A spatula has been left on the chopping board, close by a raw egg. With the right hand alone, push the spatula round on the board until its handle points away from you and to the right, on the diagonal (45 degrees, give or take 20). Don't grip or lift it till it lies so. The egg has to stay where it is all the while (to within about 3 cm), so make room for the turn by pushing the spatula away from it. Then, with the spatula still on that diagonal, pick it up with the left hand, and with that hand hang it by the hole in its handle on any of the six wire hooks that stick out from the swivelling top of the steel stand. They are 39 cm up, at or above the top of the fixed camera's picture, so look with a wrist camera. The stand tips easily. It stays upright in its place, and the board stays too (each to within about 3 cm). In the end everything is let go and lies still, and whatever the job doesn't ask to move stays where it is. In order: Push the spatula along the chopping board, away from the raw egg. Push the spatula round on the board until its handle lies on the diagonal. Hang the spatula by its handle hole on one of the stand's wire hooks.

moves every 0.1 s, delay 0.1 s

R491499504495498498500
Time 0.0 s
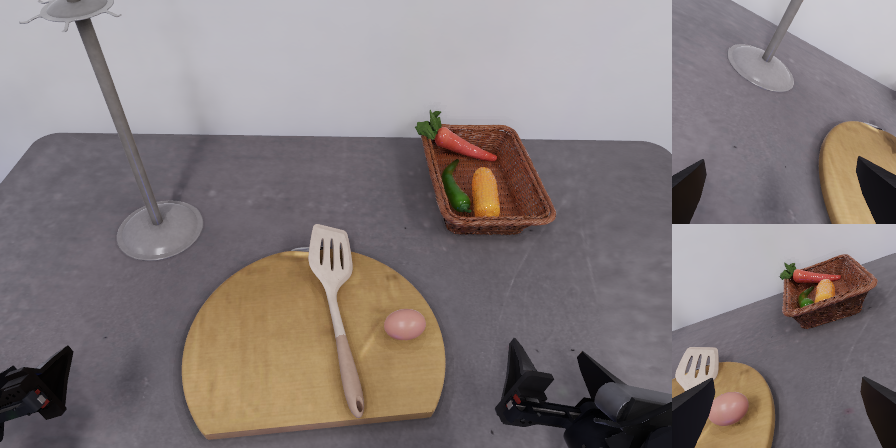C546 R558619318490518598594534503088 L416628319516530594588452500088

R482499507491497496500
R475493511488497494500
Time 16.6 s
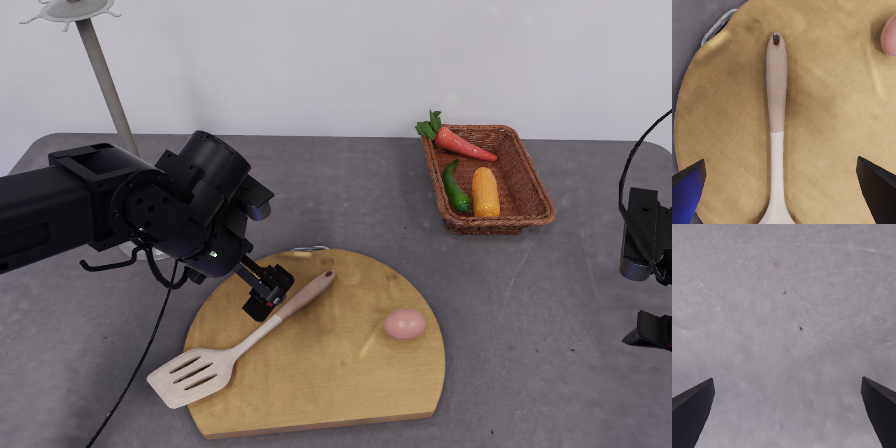C546 R585617330487597519538487591088 L476622344532589533572499431088

R497496498
R497496498
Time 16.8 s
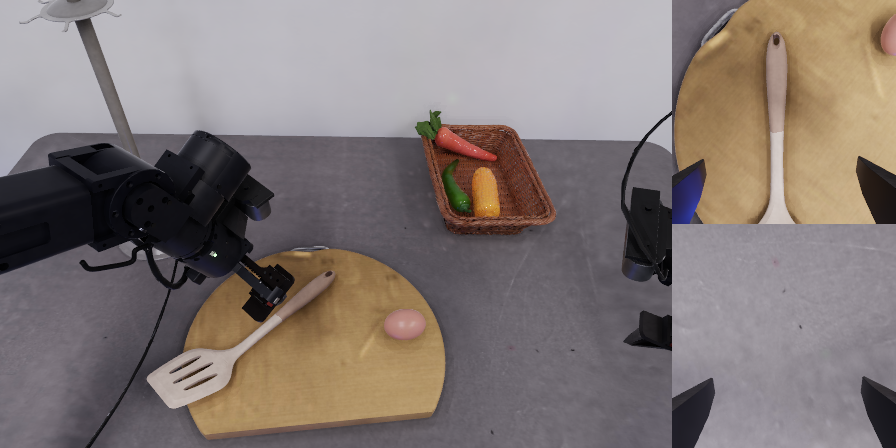C546 R586617330487597519538487591088 L476622344532589533572499431088

R497496498
R497497497
R498497498
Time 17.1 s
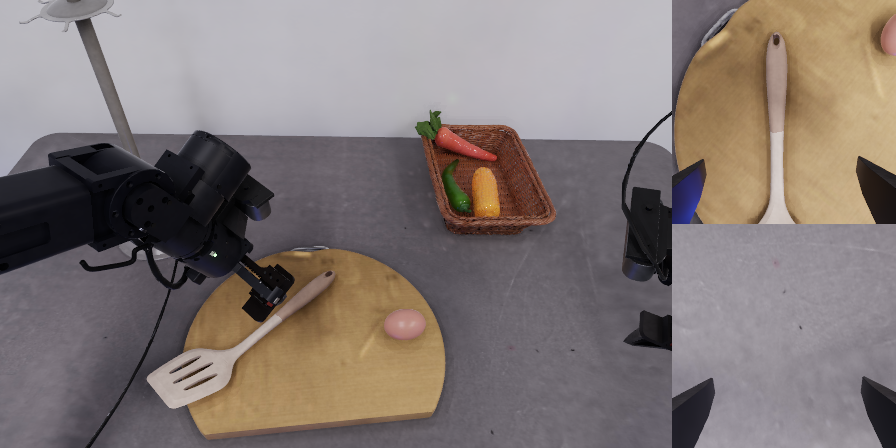C546 R585617330487597519538487591088 L476622344532589533572499431088

R498499499
hold
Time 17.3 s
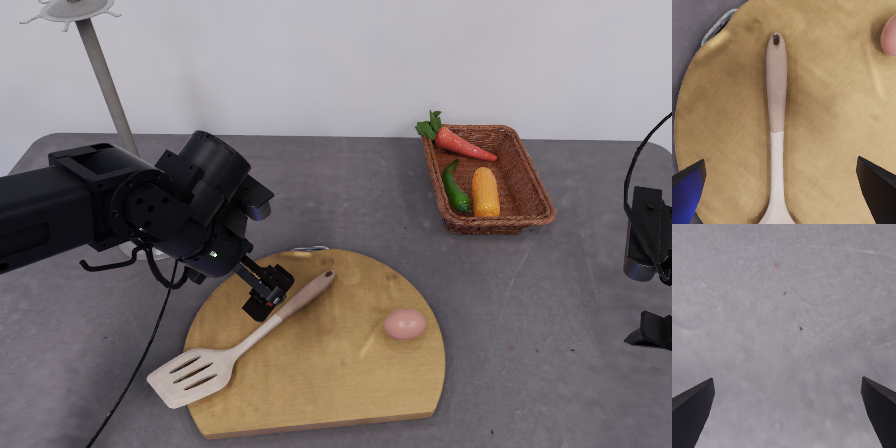C546 R585616329487597520538487592088 L476622344532589533572499431088

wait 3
L505513507500500501488
L511525513499500501488
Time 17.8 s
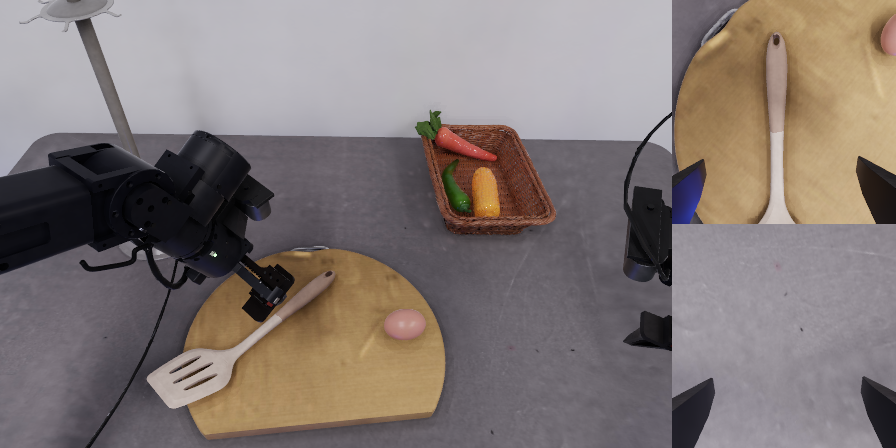C546 R585616329486597520538487592088 L476623344532589533572499431086

L510523512499500501493
L511521514500500501483
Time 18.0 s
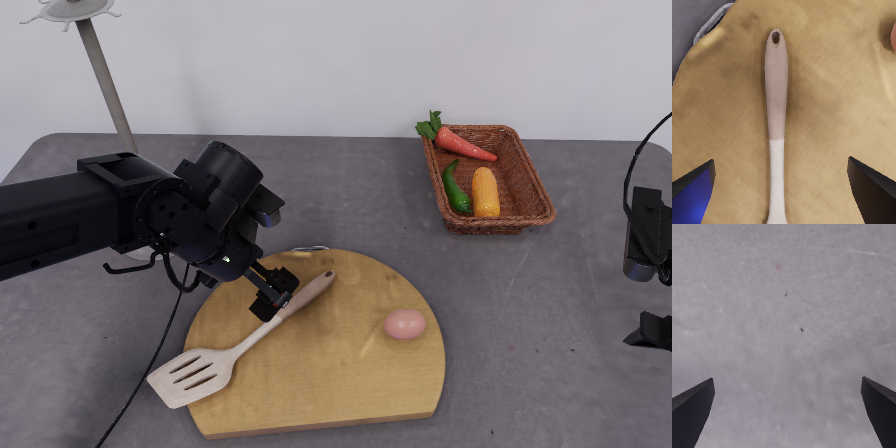C546 R585616329486597520538487592088 L478629346531590531572499431077

L513523517500500501483
L514531518499500502491
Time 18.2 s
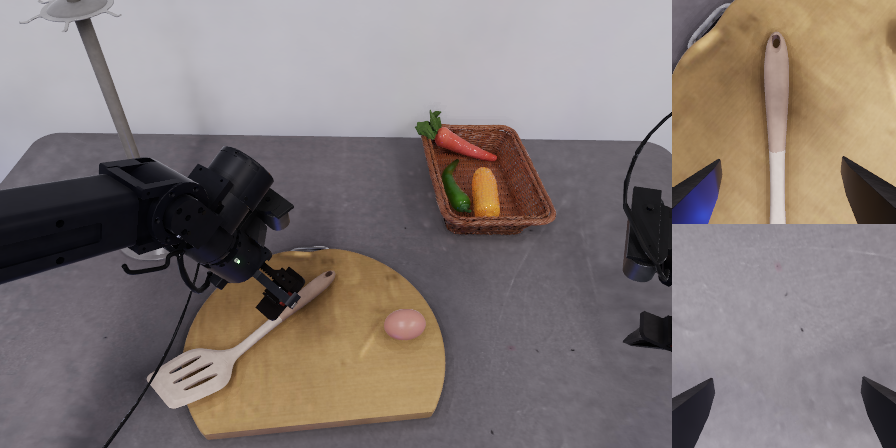C546 R585616329486597520538487592088 L480633349531590531572499431065

L509521513
L510520513500500501491
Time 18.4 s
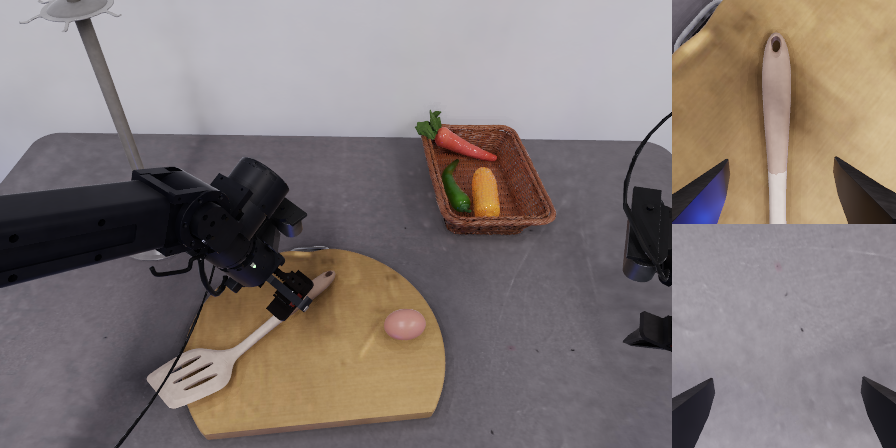C546 R585616329486597520538487592088 L482639351529591529572499431061

L512524516500500501491
L510528513500500501492
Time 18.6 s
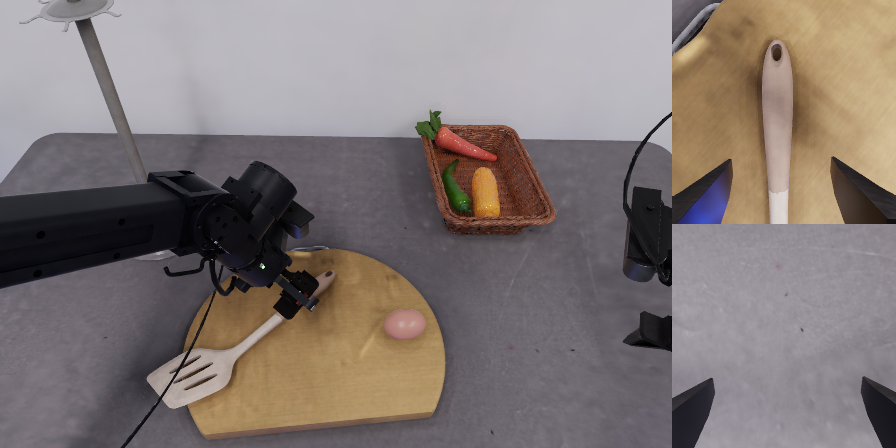C546 R585616329486597520538487592088 L485642354529591529572499431055

L507523509
L506517509
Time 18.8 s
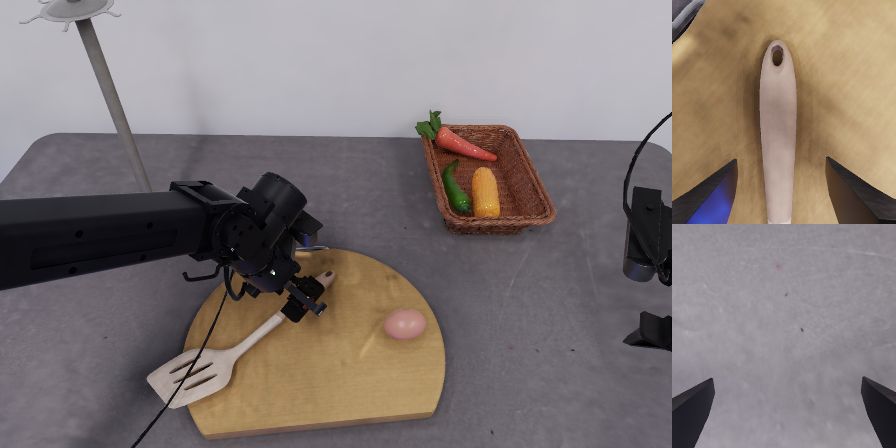C546 R585616329486597520538487592088 L486648355528592528572499431050

L506518508
L503511505
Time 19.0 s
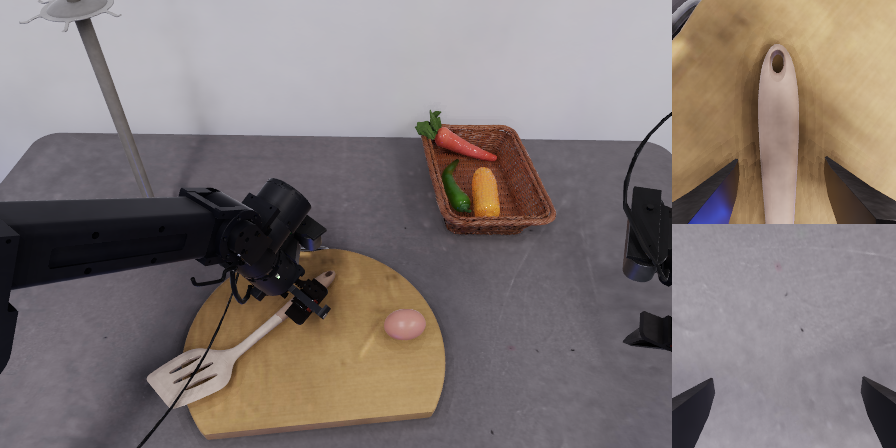C546 R585616329486597520538487592088 L487651357529592528572499431050

L502504503
L499504500500500501460
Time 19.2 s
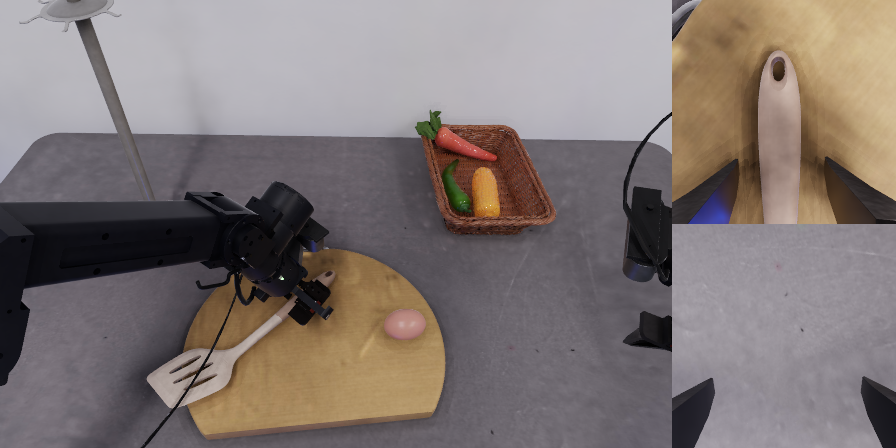C546 R585616329486597520538487592088 L488652358529591529572499431049

L499504500500500501460
L499504499500500501464
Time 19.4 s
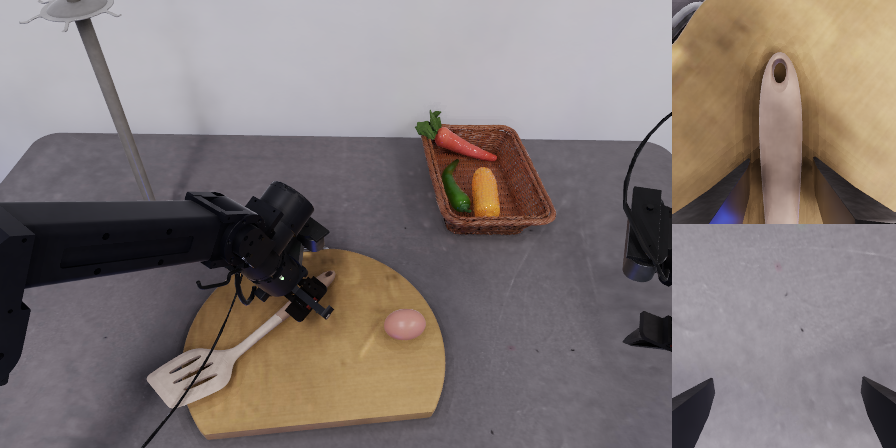C546 R585616329486597520538487592088 L488652358529591529572499431029

L499504499499500501478
L499503499499500501478
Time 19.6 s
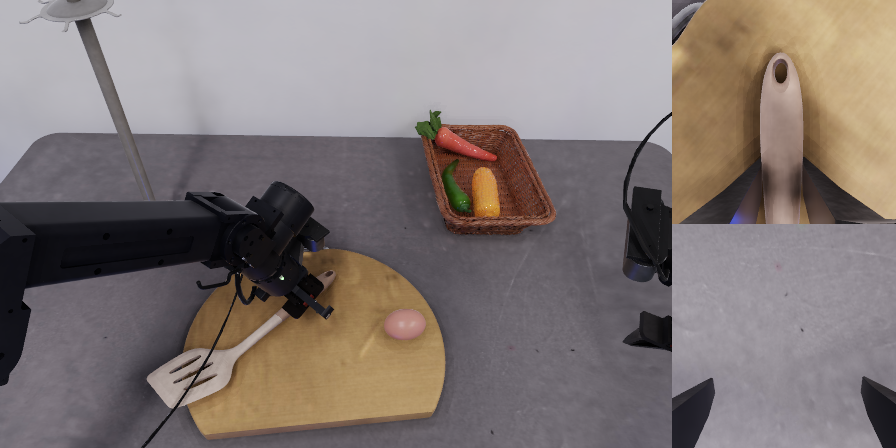C546 R585616329486597520538487592088 L488652358529591529572499431022

L499503499499500501478
L497493496
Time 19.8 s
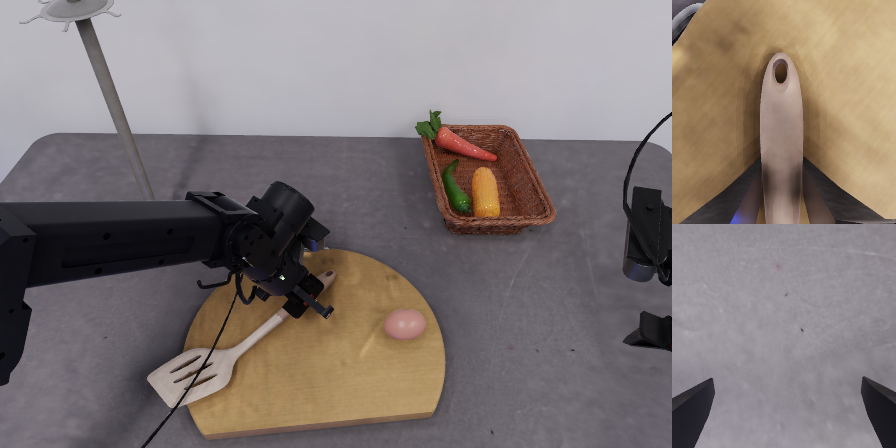C546 R585616329486597520538487592088 L488652358529591529572499431022

L495482494
L492468492
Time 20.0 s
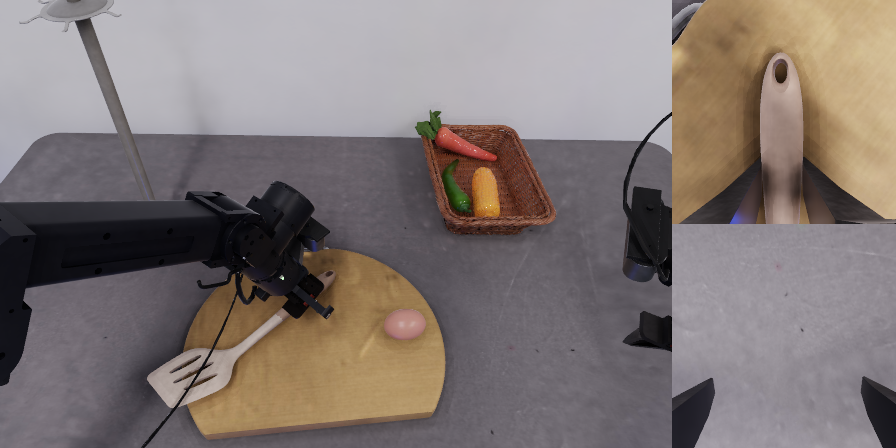C546 R585616329486597520538487592088 L488652357528592528572499430022

L493455494
L494456496
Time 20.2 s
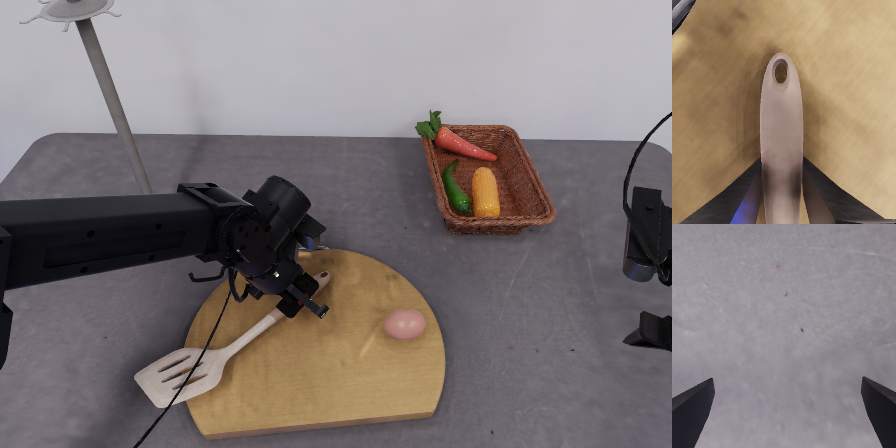C546 R585616329486597520538487592088 L486647355527592527572499430022

L494465496
L496480498
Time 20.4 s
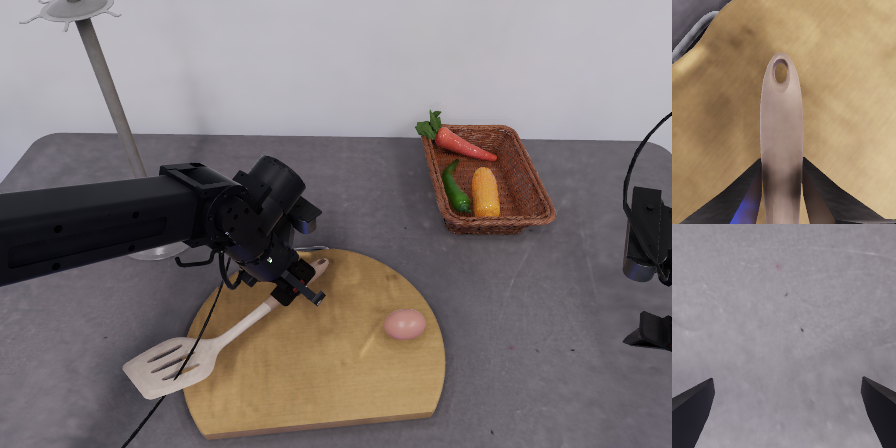C546 R585616329486597520538487592088 L485640354528592527572499430022

L498488501
L500492503
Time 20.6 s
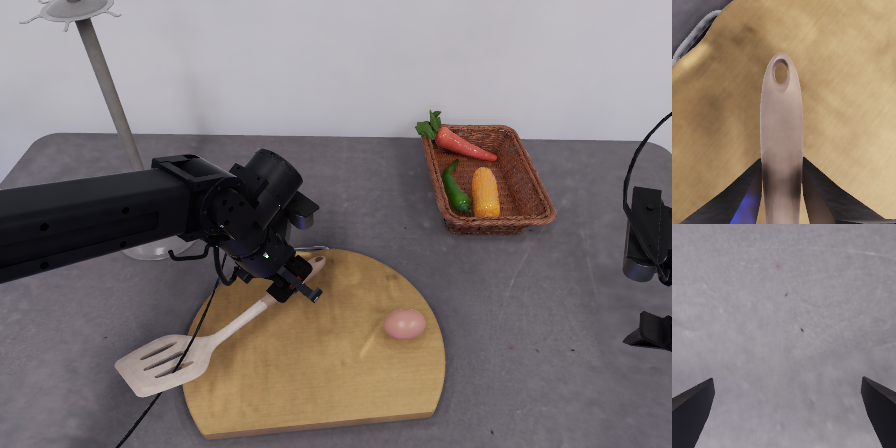C546 R585616329486597520538487592088 L484638354527592527572499430022

L500492503
L500492503
